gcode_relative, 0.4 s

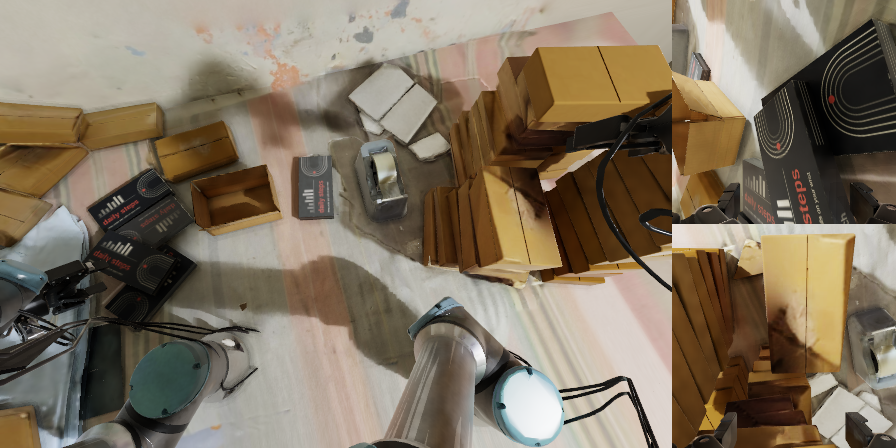R 372 -362 397, 44 2 -90, 1 100 3, 87. L 185 586 92, 59 -47 -66, -45 48 -75, 87. Camera 81 2 761, 37 5 -93, 7 -100 -3

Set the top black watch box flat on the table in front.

T2 G91 G1 X11.7 Y-9.5 Z-17.9
